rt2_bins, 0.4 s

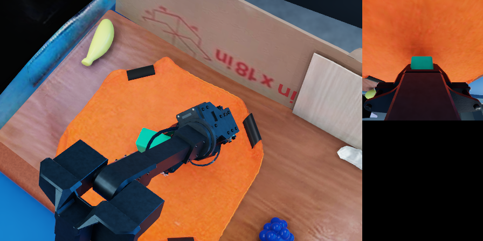R 306 77 33, -12 49 -86, -97 -26 -2, 30. Camera 20 -167 843, 37 28 -89, 60 -80 0

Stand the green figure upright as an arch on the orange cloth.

0 128 127 121 135 129 130 255
